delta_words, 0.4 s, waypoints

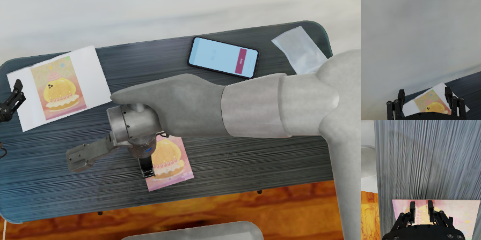R -77 943 174, -3 99 -11, -29 10 95, 22. L -327 732 279, 14 28 95, 99 1 -15, 70. Camera 964, 0 96 28, 100 0 0

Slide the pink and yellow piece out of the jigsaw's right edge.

R down 7 near 2 tipaway 0 close 1
